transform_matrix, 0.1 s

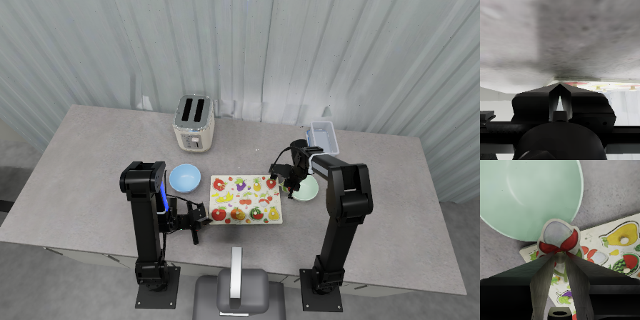R 354 -189 95, 6 11 -99, -95 32 -2, 11. L 226 123 16, 23 -80 -55, 96 27 0, 0. Camera -104 19 1037, 52 -1 -86, 2 -100 2
right matrix: -0.311 -0.949 0.059 0.354 -0.942 0.316 0.110 -0.189 -0.123 -0.021 -0.992 0.095; gripper: 0.011
left matrix: -0.146 0.963 0.228 0.226 0.534 0.271 -0.801 0.123 -0.833 0.004 -0.553 0.016; gripper: 0.000

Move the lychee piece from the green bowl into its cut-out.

right matrix: -0.497 -0.867 0.039 0.353 -0.859 0.498 0.115 -0.178 -0.120 0.024 -0.993 0.096; gripper: 0.000
left matrix: -0.175 0.955 0.238 0.225 0.583 0.295 -0.757 0.130 -0.793 0.007 -0.609 0.006
